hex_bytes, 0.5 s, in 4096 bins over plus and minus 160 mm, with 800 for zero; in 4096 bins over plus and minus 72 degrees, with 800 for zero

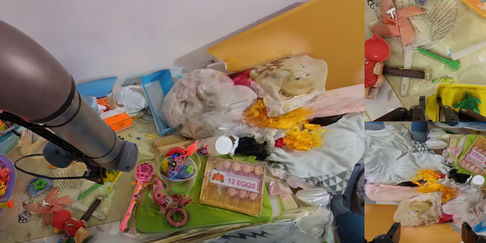R 527 328 707, -10 87 49, -97 2 -24, 88. L -265 835 637, -1 100 -1, 33 1 94, 18. Camera 964, 0 67 74, 100 0 0

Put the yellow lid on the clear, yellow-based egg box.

800800800800800800000334B5F5D5800800800FFF
